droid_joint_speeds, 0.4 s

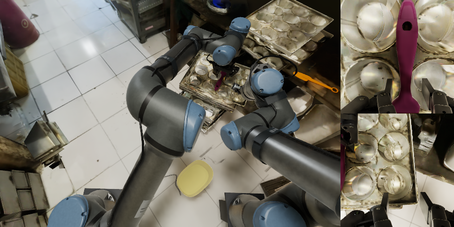R joints -64 -85 -137 -29 66 49, 491 -325 384, 44 -23 -87, -47 -88 0, 44. L joints -121 -149 -42 -77 88 174, 666 -263 300, 1 -4 -100, 43 90 -3, 41. Camera 76 1 1007, 44 2 -90, 3 -100 -1

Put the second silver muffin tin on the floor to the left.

[0.00, 0.00, 0.00, 0.00, 0.00, 0.00, 0.50, 0.00, -0.01, -0.01, 0.02, 0.00, 0.00, 0.53]
